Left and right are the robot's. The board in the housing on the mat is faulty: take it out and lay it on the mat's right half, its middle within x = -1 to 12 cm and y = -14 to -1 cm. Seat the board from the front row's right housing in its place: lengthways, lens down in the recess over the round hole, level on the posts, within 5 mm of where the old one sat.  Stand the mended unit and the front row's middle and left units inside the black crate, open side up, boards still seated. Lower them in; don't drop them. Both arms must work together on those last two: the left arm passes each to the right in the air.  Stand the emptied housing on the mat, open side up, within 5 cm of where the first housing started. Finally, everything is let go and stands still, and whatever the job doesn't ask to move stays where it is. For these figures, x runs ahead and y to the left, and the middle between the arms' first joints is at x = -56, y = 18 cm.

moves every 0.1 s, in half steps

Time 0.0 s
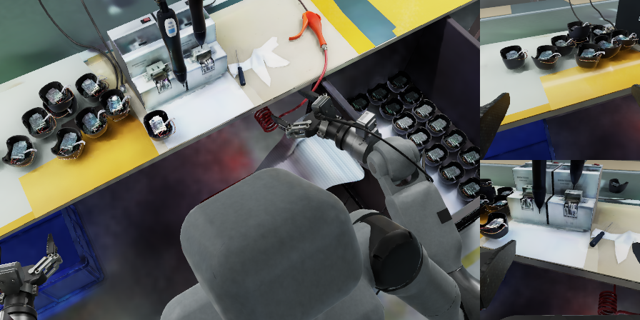C562 R526730411429530564568502573101e620739286 L390735327480529594598500521101e460741187

R481508501488502488495
R463516504478504478495
R444504500477502475491e618370643
R446516497474502473494e622318673
R447532492472502468491e574320687
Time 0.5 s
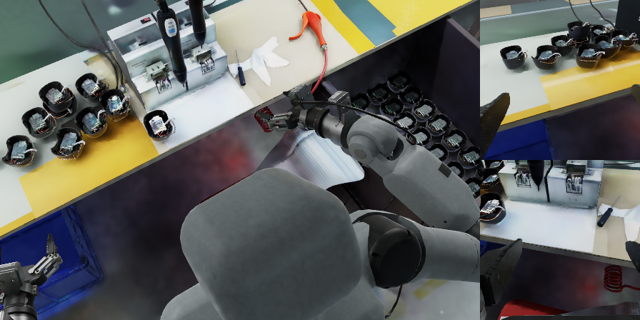C562 R517734413440555558572505569091e636717313 L390735327480529594598500521101e460741187

R451526497474502469494
R453522498475502472491
R457516507477504473494e458316663
R457516510475504472491e428286648
R458516513476504470494
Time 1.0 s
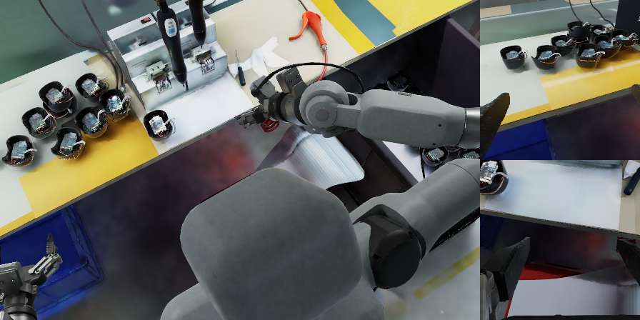C562 R504741411459581541575505566079e628674355 L390735327480529594598500521101e460741187

R458516520479508472491
R450518517480508475494
R442518517487506483492
R436514518493506492495e387430543
R436516511496508495494e399452534
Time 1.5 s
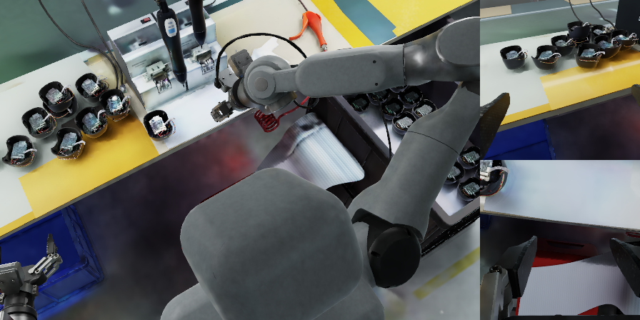C562 R489746413474592531580502560067e598644372 L390735327480529594598500521101e460741187

R437514512499508497500
R435516508501506498494
R433516507503506499500
R433516507500506500494e429516530
R433516507500506500500e436526530
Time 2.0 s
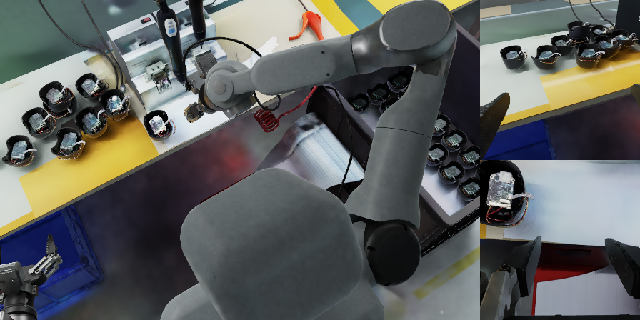C562 R473750415477592533583501555059e577642379 L390735327480529594598500521101e460741187

R430514508499508502494
R430514505500506500500
R432514509502506501495
R430514508502506501500e441550526
R438514508500508500494e452562527
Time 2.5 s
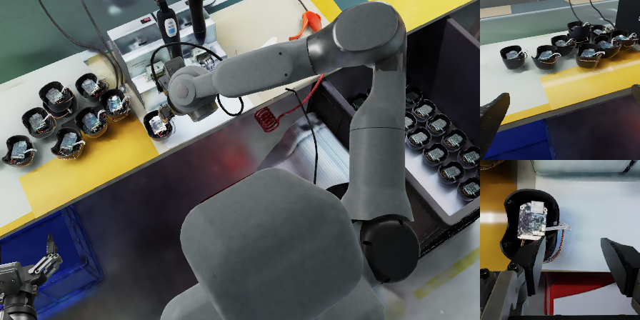C562 R457754416479592535586501551052e561648384 L390735327480529594598500521101e460741187

R443514502497506501500
R452508502
R474502505e487542514
R481502505502504501500e498552515
R478508501
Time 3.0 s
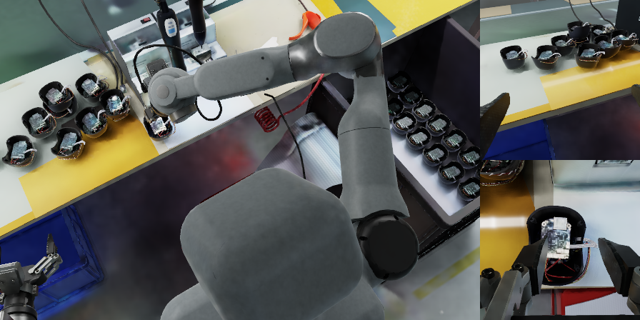C562 R448756417480592535588501548049e554658388 L390735327480529594598500521101e460741187

R475506499
R480502502500502500500e491534508
R485502503e495544509
R482504499
R485502503499504502500
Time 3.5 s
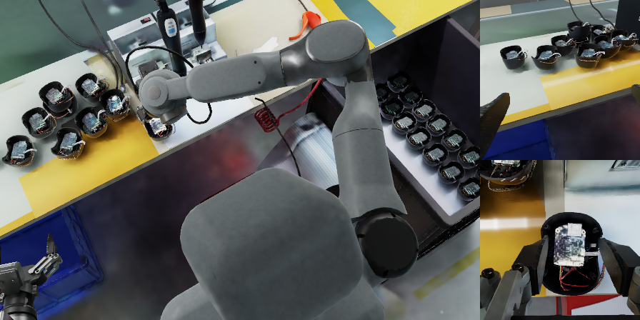C562 R444757417480592535588501547049e551665389 L390735327480529594598500521101e460741187

R485502503e493530505
R493502500e500530504
R497502498
hold
hold
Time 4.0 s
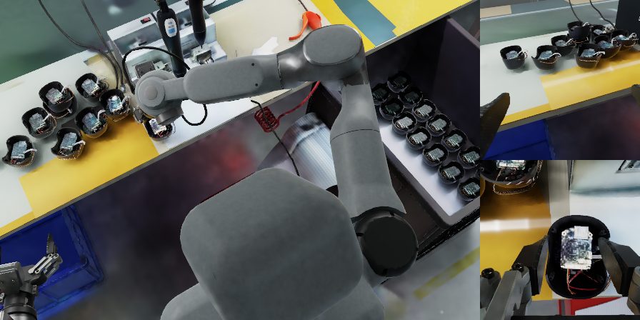C562 R442757417480592535589501546049e550669390 L390735327480529594598500521101e460741187

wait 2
R505518503500504500500
R511532502500508500500
R514538499498508499500
R508532498e502540504
R503526499e502540504
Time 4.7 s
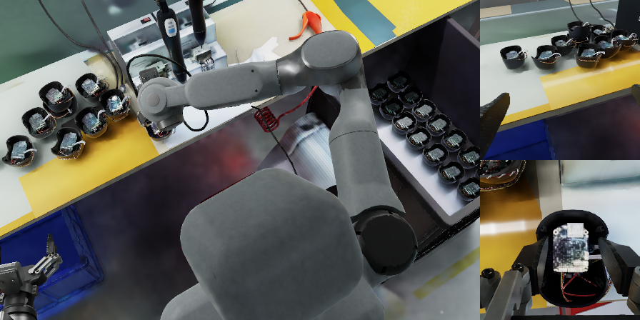C562 R444763418482592536591501542049e550673390 L390735327480529594598500521101e460741187

R500524496
R500516500
R500514500
R500516500
R501518498e499522502
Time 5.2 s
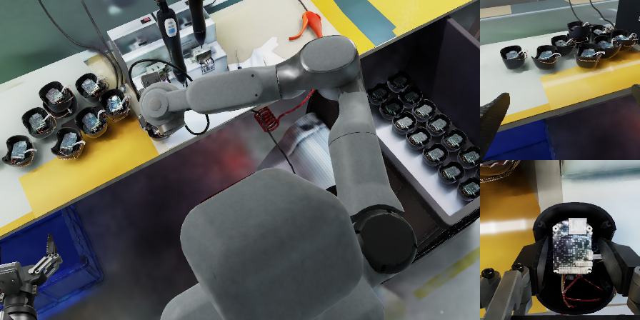C562 R444767418482592536591502542049e550677390 L390735327480529594598500521101e460741187

R501514498e500522500
R499506497500502500478
R499500502500502500478
R497500501500500500485
R498500499500500500492
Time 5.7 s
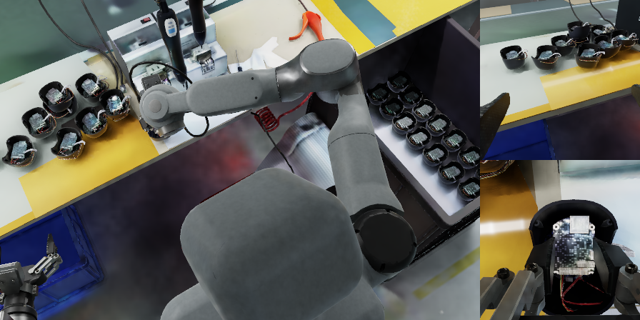C562 R444768418482592536591501541035e550679390 L390735327480529594598500521101e460741187

R499500497500500500492
R499500497500500500492
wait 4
R500476500
R500454500
R507424511
R521412519
R540440530
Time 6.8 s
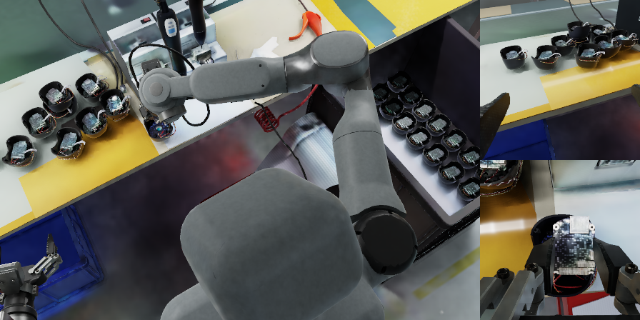C562 R447755419483592536591501541035e555674390 L390735327480529594598500521101e460741187

R552476535
R564500537
R564502537
R564500537
R565502536500502500490
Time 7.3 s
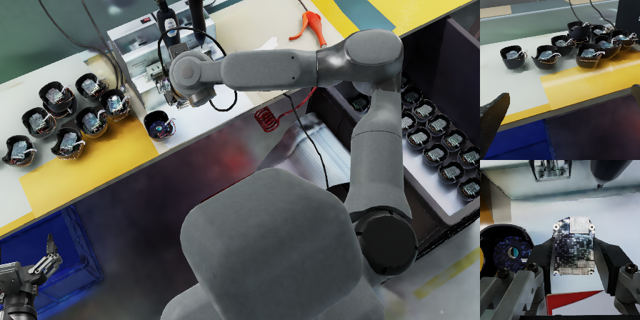C562 R463753428482592536591501541035e570673390 L390735327480529594598500521101e460741187

R563502535
R563502535
R562506536
R562510536500502500490
R553532528
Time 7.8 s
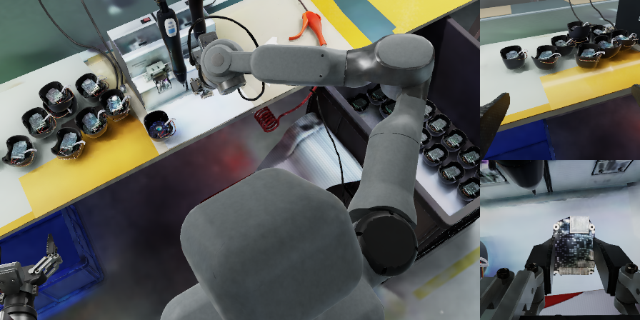C562 R477755437482591536592502540035e583674387 L390735327480529594598500521101e460741187

R539544520
R525542508
R513534505
R504532505
R505534503e494498503
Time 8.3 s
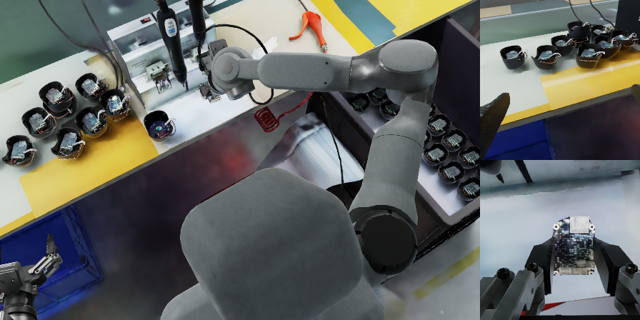C562 R481764439482592536592502540035e586677387 L390735327480529594598500521101e460741187

R503528502e492494502
R505520503
R502516504
R501510503
R503512502
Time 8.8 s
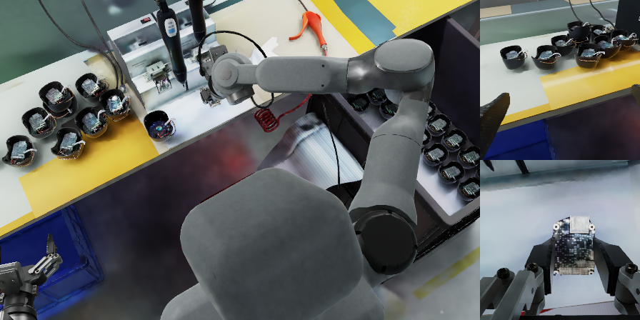C562 R481768439483592536592502540035e585677387 L390735327480529594598500521100e460741187

R502514504
R503518502
R503514502
R502508501
R501502503e495490501
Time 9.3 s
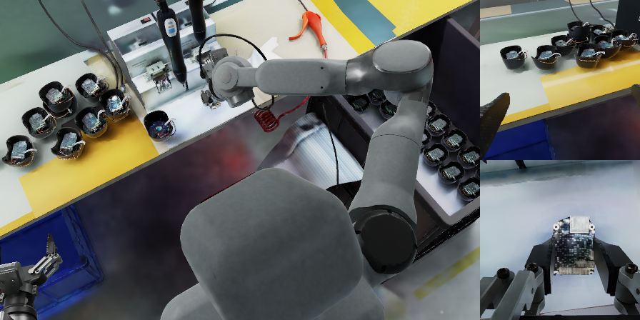C562 R481770439483592536592502540035e584677387 L390735327480529594598500521100e460741187

R502502504e496490500
R504500505
R502500504
hold
hold
R502500501500502500514
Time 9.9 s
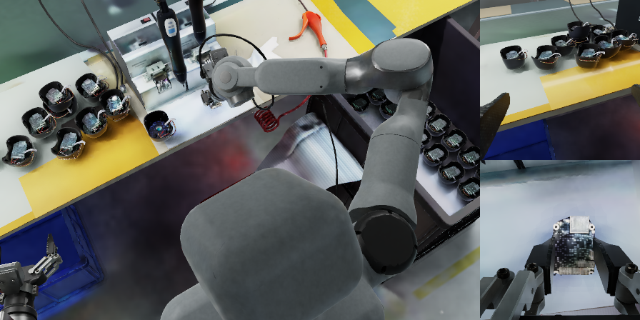C562 R482770439483592536592502540036e584676387 L390735327480529594598500521100e460741187

R502500501500502500512
R500500500500500500509
hold
R499454495
R499410490
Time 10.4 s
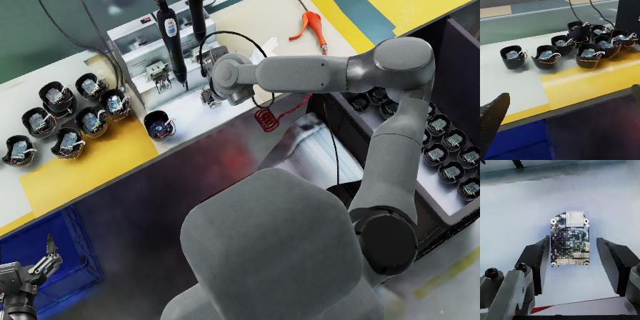C562 R483766438484592535592501539046e584675387 L390735327480529594598500521100e460741187

R473408482
R457438470
R445472459
R441482459
R440488456
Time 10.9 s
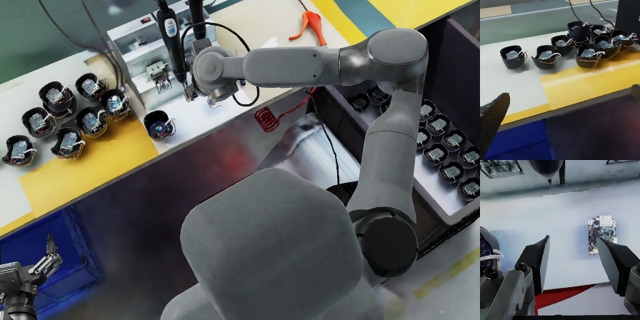C562 R472754431483592536592501539046e578670388 L390735327480529594598500521100e460741187

R441490459
R441490459
R443492460
R443492460
R443492462
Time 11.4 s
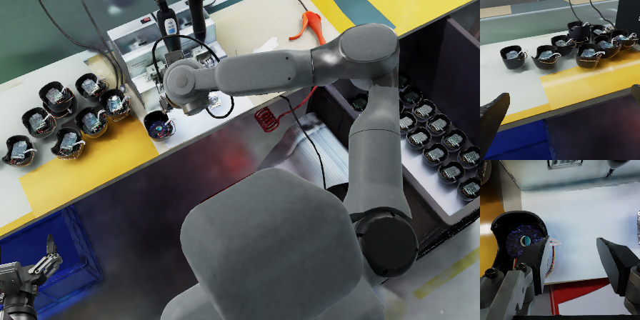C562 R458752421483592536592501540046e564668390 L390735327480529594598500521100e460741187

R442492464
R442494464
R438496471e440516500
R434496478502500501500e437518498
R431498495503502502500
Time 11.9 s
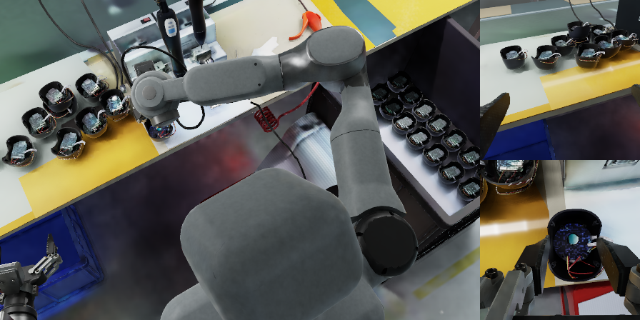C562 R442751414483591537592501540046e549670390 L390735327480529594598500521100e460741187

R431500506505502503500
R438504524507504504500
R441506530505502503500
R447510539505502503500
R451510545507504504500e457530491
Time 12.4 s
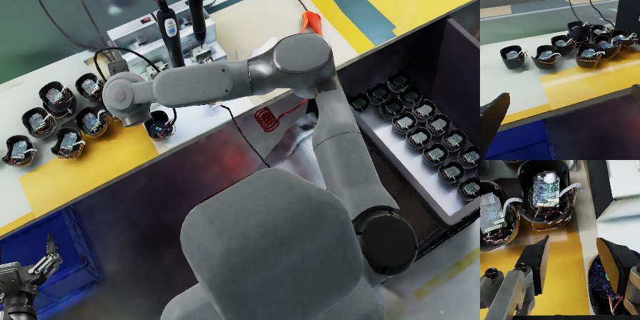C562 R427752421481588543592501539046e535672387 L390735327480529594598500521100e460741187

R473510526e475530495
R474508517502502501500
R467504525
R465506524503502502500
R483504518
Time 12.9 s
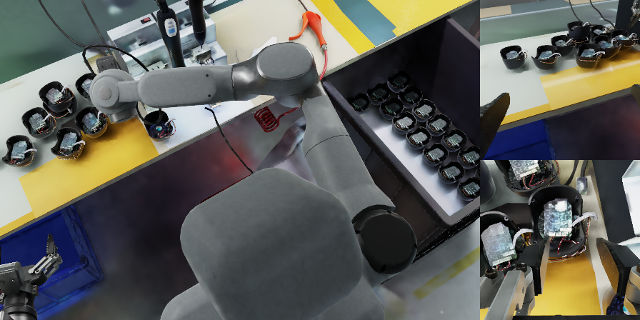C562 R420753427481587546593501537046e528676385 L390735327480529594598500521100e460741187

R487506511
R483504513502500501500e490518497
R483506513e489518496
R487506506
R486502508501500503500
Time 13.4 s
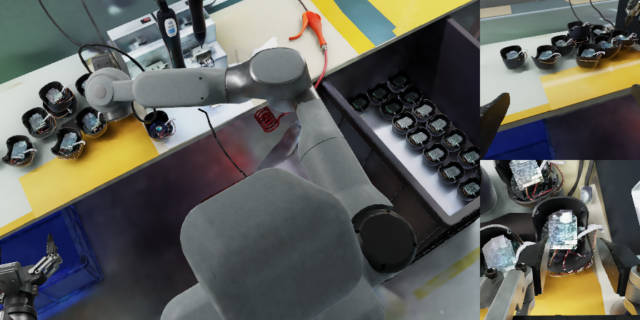C562 R417754430480586547593501537046e525679384 L390735327480529594598500521100e460741187

R486502508
R487504506
R488502505502500501500
R494502503
R497504498
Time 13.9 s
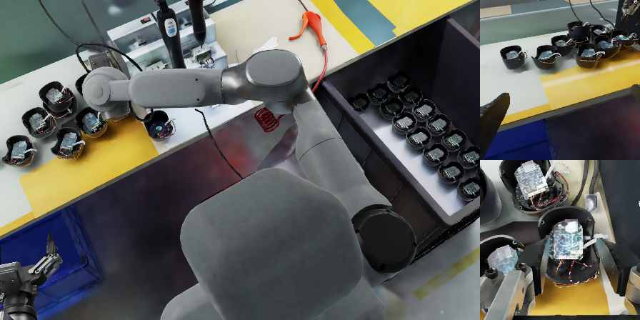C562 R414754432479585548593502537046e523679383 L390735327480529594598500521100e460741187

R498504499
R498502496
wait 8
R494520510
R492536518
R496540519
R500532516
R499528509
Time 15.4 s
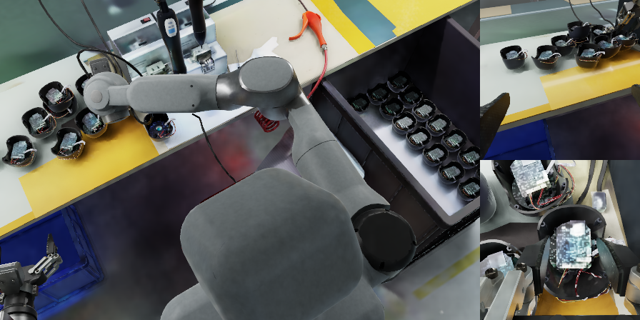C562 R412761434479585548593502537046e521683382 L390735327480529594598500521100e460741187

R501526505
R500520504
R500516504
R502510504
R502510504
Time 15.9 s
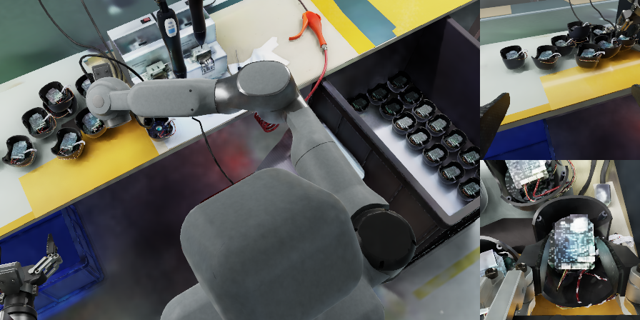C562 R412766434479585548593502537046e520685382 L390735327480529594598500521100e460741187

R501512503
R502516504
R501510503
R500504504500500500481
R501500503500500500481
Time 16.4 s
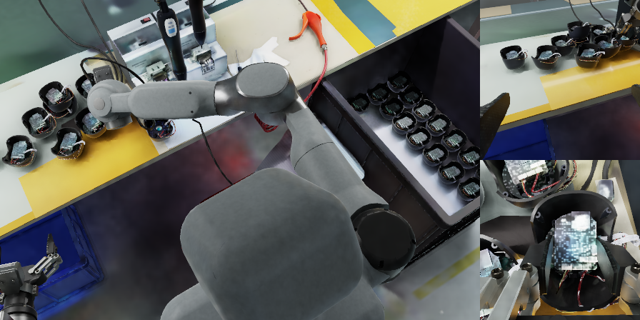C562 R412768434479585548593502537038e520686382 L390735327480529594598500521100e460741187

R502500504500500500487
R502500504500500500492
R502500504500500500492
R501500503500500500492
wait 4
R502480501 L507504527495510504494
R502458501 L513508554488520509494
R500434496 L514508559487524511489e381458498
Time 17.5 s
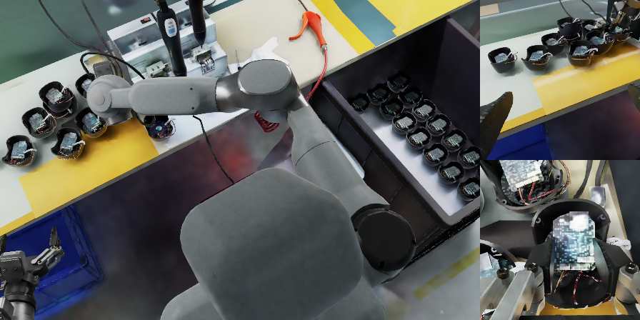C562 R413763435480585548593501537035e521684382 L392736333487532594599505512095e449739188

R499422490 L511508553491520508492e389446496
R498424487 L509514544489516507495
R513448470 L512512551488520509492
R527472453 L513508561487524511493e381434530
R534490441 L512512567485526510489e370414536
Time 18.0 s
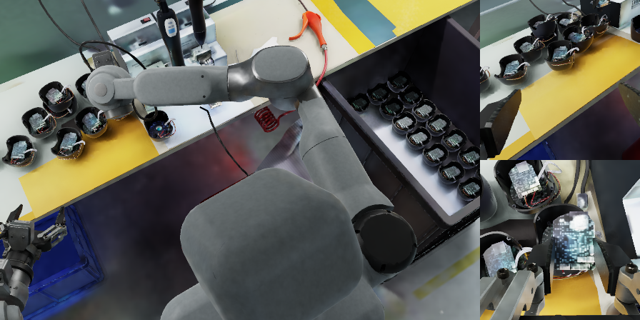C562 R418751430480585549593501536035e528677385 L396738347502541591599513492083e422726193

R535492437 L513516565484526512492
R536494438 L510514566486524513489
R539496442 L512510567486524513492e401412570
R545498447 L510510566486524513489e418442582
R550500453500494500490 L505512563486524513492
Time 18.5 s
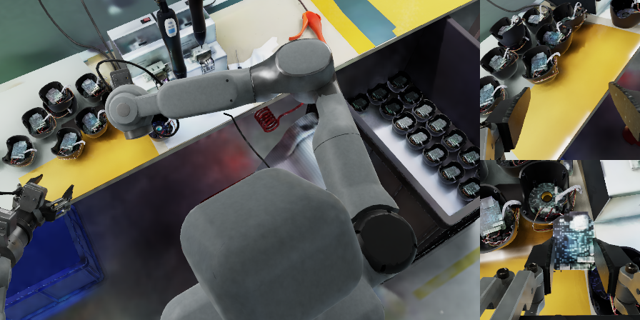C562 R430751418479585548593502537035e539676388 L400742363516554582592521468067e398709210

R556506468500494500490e557478510 L511508569485524510489
R560514480500494500490e559476509 L512502574488524509492
R562516490500492500490 L512498574489524510489e468508611
R562518492500492500490 L510504571487524511492e471492610
R536510493 L508506570486524513489
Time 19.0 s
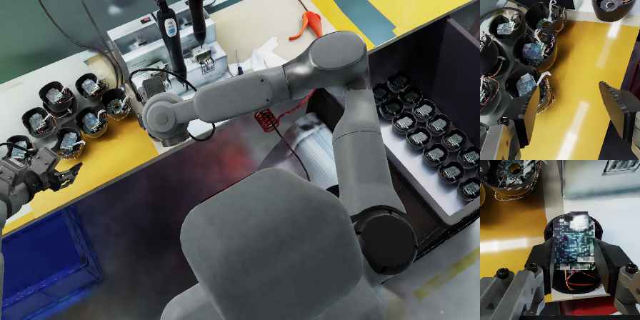C562 R445755415477585547591502541035e553674390 L404745379528567569580524445052e390714237

R508502491 L508506570487524511492
R493496492e497484498 L510506571487524511489
R494496494e495482497 L507506571487524511492
R498496496 L510506571487524511489
R498498496 L506508569487522511493
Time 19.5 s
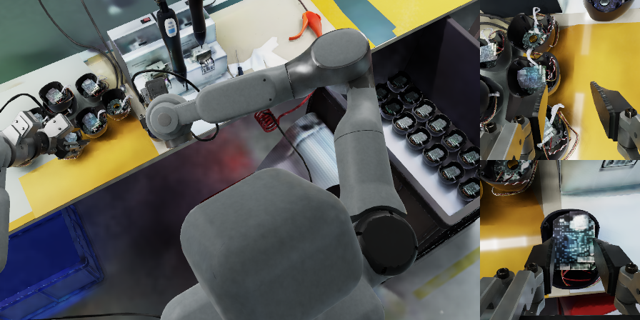C562 R446755415477585547591502542035e554672390 L408747396535577553562523425037e389709265

R498498496 L501504542492512507495
L499502537493510505492
L501506538492514507493e510458566
L509504544492514507495e513454570
L496504523494506506500
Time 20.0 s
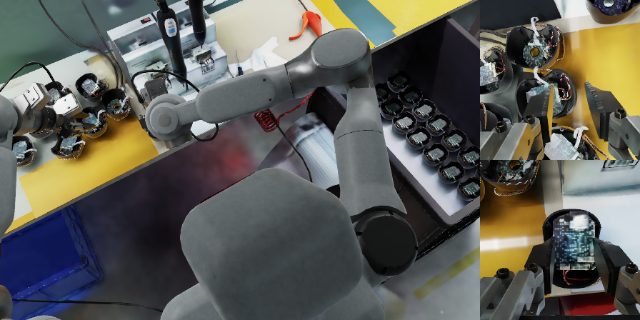C562 R445755414477585547591502542035e554672390 L410748406537582543552521417028e391701282

L496504519495506504493
Re497488498 L501506519495508504494
Re497488498 L506502522495508504500
L500502516496506502500e508470530
L498502515496504502500e506468525
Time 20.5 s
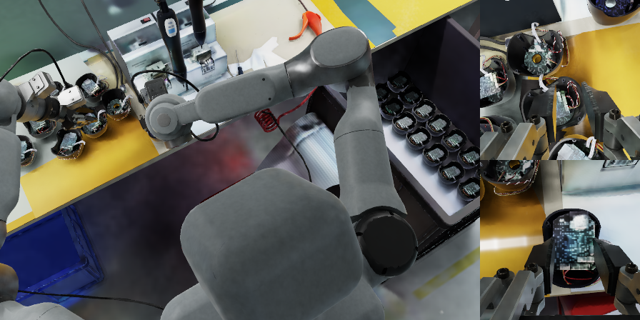C562 R445755414477585547591502542035e554670390 L411749410537585538546519413023e394697290

L494504515495504504500
L503502515496504502500
L501502514496504502500
L499502506
Le499488502
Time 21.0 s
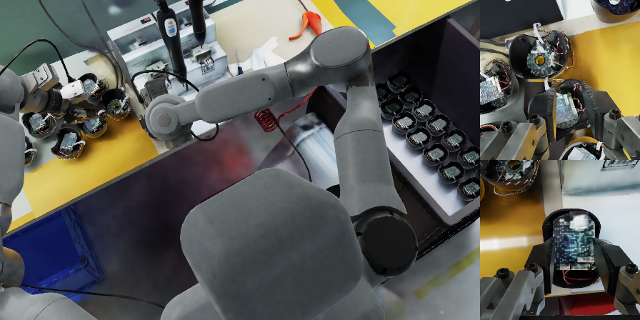C562 R445755414477585547591502542035e554670390 L411750413537586535542517411023e397693296

Le496490495
L494500499
L496498500
L497498501
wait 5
R496516507
R493530512
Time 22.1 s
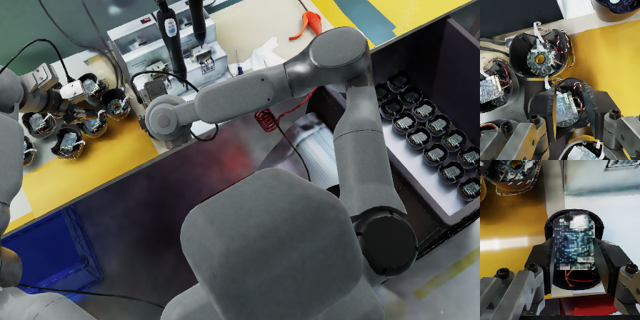C562 R444756415476585547591502542035e553671390 L411750413537586534542517411023e396692296

R498534515
R499524513
R499520509
R500518504
R502518501
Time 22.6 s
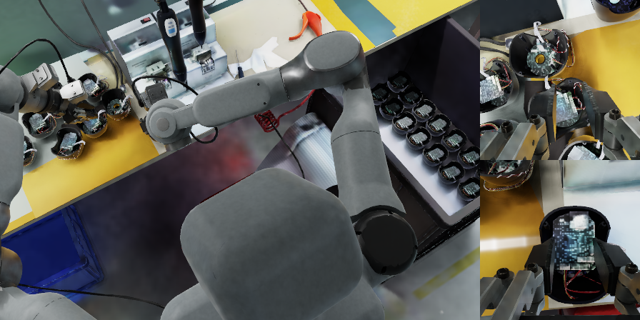C562 R444762416477585547591502542035e552673390 L411750413537586534542517411023e396692296

R501516503
R501518503
R502518504
R502512501
R502506504
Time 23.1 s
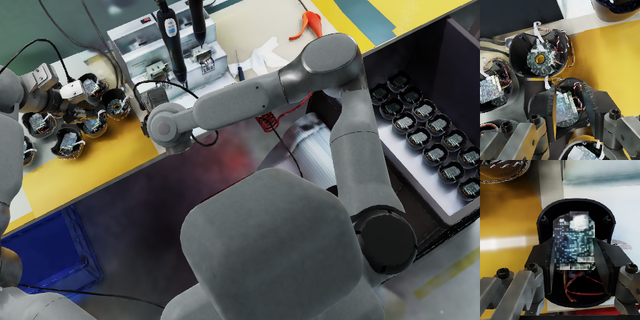C562 R444765416477585547591502542035e551675390 L411750413537586534542517411023e396692296

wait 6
R501502503
R501504503500504500490
R501506503
R500506500
R500504500
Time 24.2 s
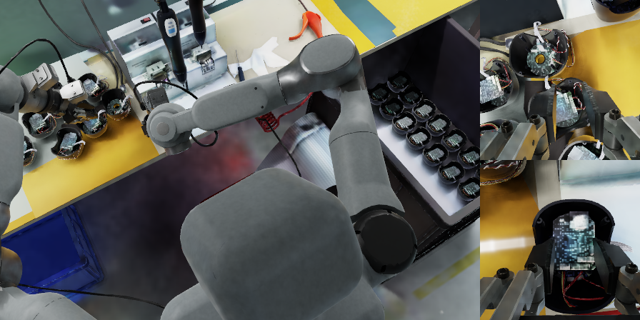C562 R444766417478585547591502540035e551676390 L411750413537586534542517411023e396692296

R500506500
R500500500
R500500500
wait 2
R500496500
R500494500
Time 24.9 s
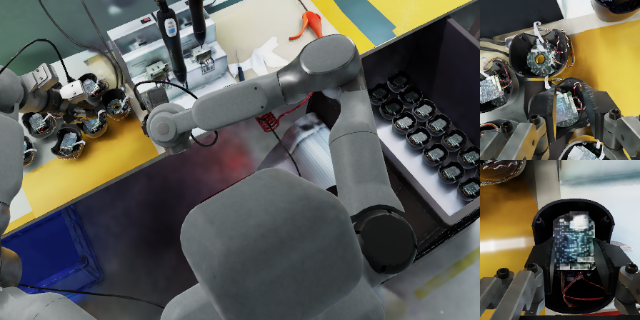C562 R444766417478585547591502540035e551676390 L411750413537586534542517411023e396692296

R498494499
R498494499
R497498498
R497500498
R498502499
R498504499
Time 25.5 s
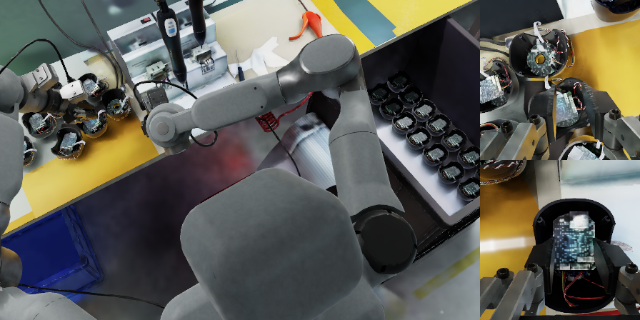C562 R444766417478585547591502540035e550676390 L411750413537586534542517411023e396692296

R498506499
R498508499
R499510497
R500500500
hold
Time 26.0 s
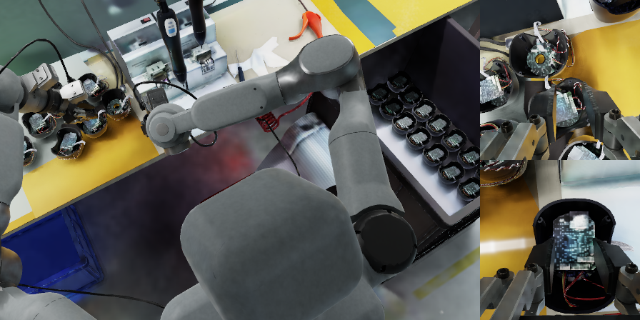C562 R444766417477585548591502540035e550676390 L411750413537586534542517411023e396692296

hold
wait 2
R500498500
R500494500
R499496497
R499494495
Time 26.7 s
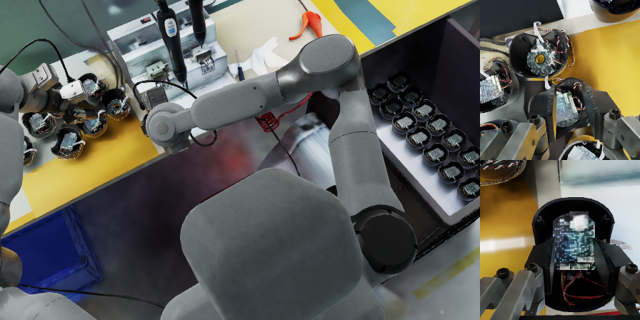C562 R444766417478585547592501540035e550676390 L411750413537586534542517411023e396692296

R499496495
R498496496
R497496498
R497496498
R497496501
R497496501
hold
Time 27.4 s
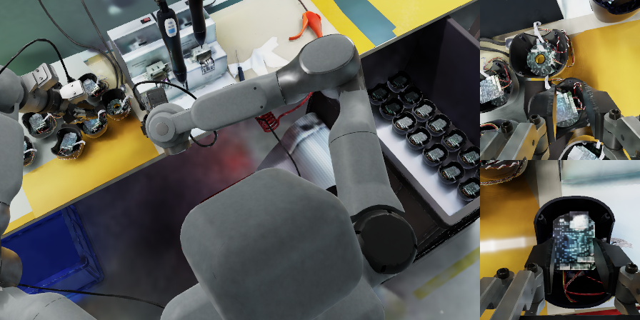C562 R444766417478585547592502540035e550676390 L411750413537586534542517411023e396692296

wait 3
R500502500
R500506500
R500508500
R500510500
R502512501
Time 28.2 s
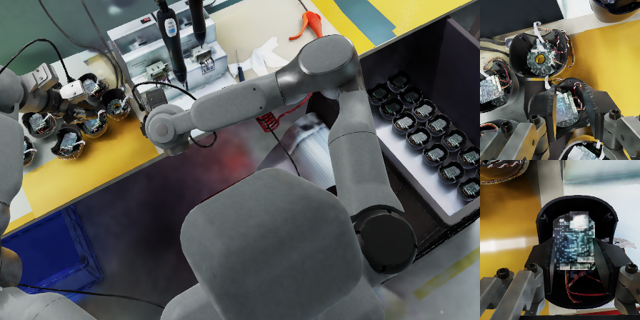C562 R443766417477585547591502541035e550676390 L411750413537586534542517411023e396692296

R502512501
R502510501
R500500500
hold
hold
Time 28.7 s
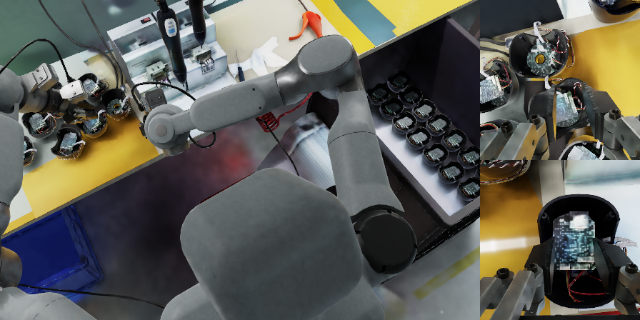C562 R443766416477585547591502541035e550676390 L411750413537586534542517411023e396692296

hold
hold
R501500503
R502500504
R502500504
R502500504
R502500504
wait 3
R501502503
R500506500
R500508500
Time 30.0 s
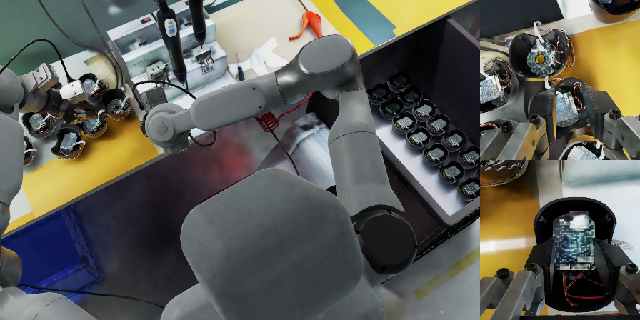C562 R444767417478585547591502540035e550676390 L411750413537586534542517411023e396692296

R501508498
R501508498
R499508497
R499506497
R498504499
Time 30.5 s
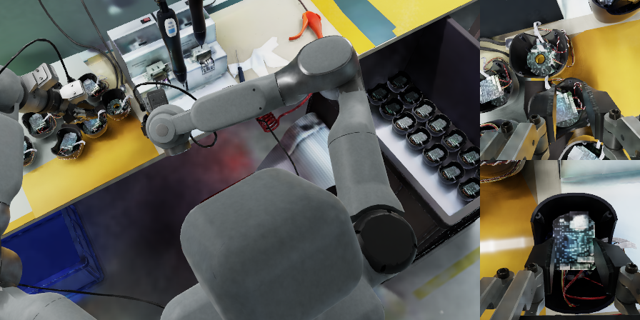C562 R444768417478585547592502540035e550677390 L411750413537586534542517411023e396692296

hold
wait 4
R499502497500500500514
R501502498500500500511
R501500498500500500508
hold
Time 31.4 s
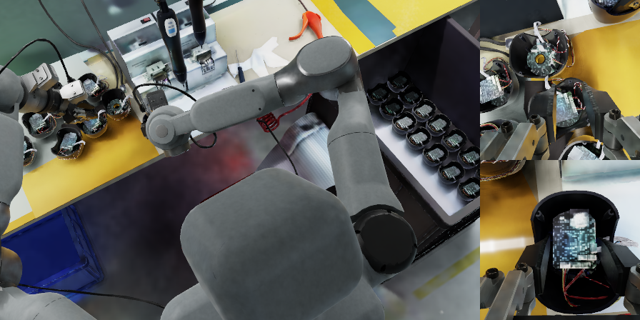C562 R444769417478585547591502540045e550677390 L411750413537586534542517411023e396692296

R500480500
R499462502
R500464500490498497513
R502476497480498491513
R502482504476500490523
